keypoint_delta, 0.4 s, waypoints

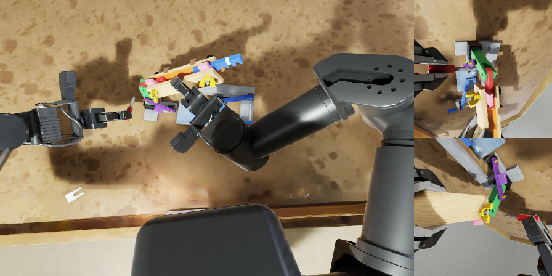R -73 631 361, -52 39 76, -54 -84 6, 56. L -252 696 298, 66 64 39, 74 -64 -21, 16. Camera 848, 0 95 31, 100 0 0

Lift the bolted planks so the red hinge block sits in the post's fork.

R500500500492488501508513499 L534504507486505516510487504
